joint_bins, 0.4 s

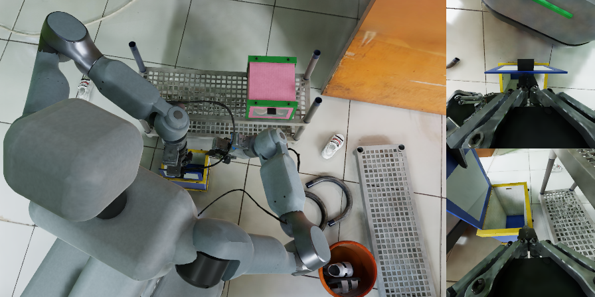R joints -38 52 -23 87 2 -1 -68, 311 -20 196, -25 67 -70, 93 36 1, 0. L joints -17 -60 83 -120 3 22 65, 201 21 278, -19 -8 -98, -37 93 0, 0. Camera 1 -248 1521, 26 13 -96, 46 -89 0

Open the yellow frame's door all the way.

128 128 128 128 128 128 128 0 131 127 127 128 124 127 127 1
